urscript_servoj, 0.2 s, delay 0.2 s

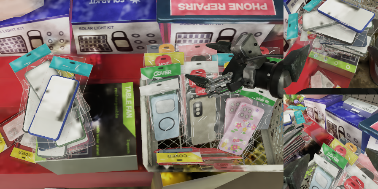R joints -157 3 144 139 103 -41 7, 412 -125 566, 64 57 -52, 69 -72 6, 88. L joints 148 -5 -131 -94 -52 7 83, 390 364 536, 29 -73 -62, -96 -23 -17, 88. Camera 117 62 1123, 39 -8 -92, -21 -98 0
servoj([-2.7409, 0.0525, 2.5089, 2.4329, 1.7911, -0.7213, 0.1171]) # right
rq_move(0) # right
servoj([2.5870, -0.0942, -2.2834, -1.6481, -0.9015, 0.1297, 1.4422]) # left
rq_move(0) # left

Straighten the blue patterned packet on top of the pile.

servoj([-2.3432, -0.1450, 2.0917, 2.4193, 1.8889, -0.7232, 0.2721]) # right
servoj([2.5761, 0.0328, -2.2799, -1.5788, -0.8394, 0.1028, 1.5217]) # left
